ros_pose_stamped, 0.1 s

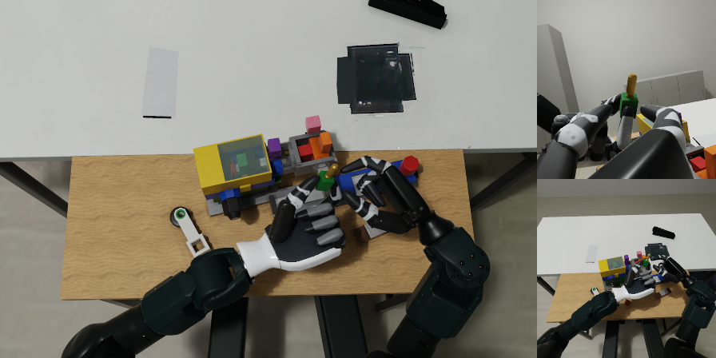R 414 -67 244, 5 95 31, 98 1 -18, 27, tips 8 72 188, 24 120 186, 7 87 132, -14 98 127, -34 112 121. L 417 -39 245, 75 -33 58, -7 -90 -42, 18, tips 11 104 181, 1 132 194, 15 94 146, 37 102 140, 57 114 131. Camera 180 39 1017, 29 0 -96, 1 -100 0
right_pose: {position: {x: 0.4138, y: -0.0668, z: 0.2436}, orientation: {x: -0.462, y: -0.362, z: -0.530, w: 0.612}}
right_gripper: {position: 0.0273}
right_thumb: {thumb_x: 0.0078, thumb_y: 0.0722, thumb_z: 0.1879}
right_index: {index_x: 0.0237, index_y: 0.1202, index_z: 0.1861}
right_middle: {middle_x: 0.0071, middle_y: 0.0872, middle_z: 0.1317}
right_ring: {ring_x: -0.0145, ring_y: 0.0981, ring_z: 0.1269}
right_little: {little_x: -0.0338, little_y: 0.1121, little_z: 0.1209}
left_pose: {position: {x: 0.4170, y: -0.0390, z: 0.2452}, orientation: {x: -0.407, y: 0.212, z: -0.887, w: 0.058}}
left_gripper: {position: 0.0181}
left_thumb: {thumb_x: 0.0113, thumb_y: 0.1041, thumb_z: 0.1806}
left_index: {index_x: 0.0012, index_y: 0.1322, index_z: 0.1944}
left_middle: {middle_x: 0.0152, middle_y: 0.0941, middle_z: 0.1460}
left_ring: {ring_x: 0.0370, ring_y: 0.1019, ring_z: 0.1396}
left_little: {little_x: 0.0571, little_y: 0.1136, little_z: 0.1314}

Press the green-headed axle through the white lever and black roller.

right_pose: {position: {x: 0.4062, y: -0.0986, z: 0.2359}, orientation: {x: -0.479, y: -0.385, z: -0.553, w: 0.563}}
right_gripper: {position: 0.0342}
right_thumb: {thumb_x: 0.0076, thumb_y: 0.0729, thumb_z: 0.1878}
right_index: {index_x: 0.0236, index_y: 0.1195, index_z: 0.1859}
right_ring: {ring_x: -0.0144, ring_y: 0.0982, ring_z: 0.1268}
left_pose: {position: {x: 0.4155, y: -0.0372, z: 0.2697}, orientation: {x: -0.375, y: 0.206, z: -0.899, w: 0.094}}
left_gripper: {position: 0.0000}
left_thumb: {thumb_x: 0.0112, thumb_y: 0.1040, thumb_z: 0.1806}
